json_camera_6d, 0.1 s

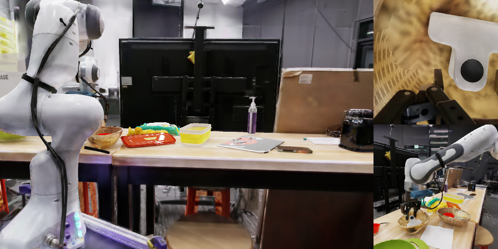R -515 5 1225, -8 99 15, -98 -11 19, 54. Camera 229, 2 -99 -14
{"arm": {"position": [-0.515, 0.005, 1.225], "rotation": [-0.200, 0.130, -0.971, -0.976, -0.109, 0.186], "gripper": 0.054}}

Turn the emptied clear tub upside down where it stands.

{"arm": {"position": [-0.508, -0.051, 1.215], "rotation": [-0.217, 0.136, -0.967, -0.973, -0.107, 0.204], "gripper": 0.035}}
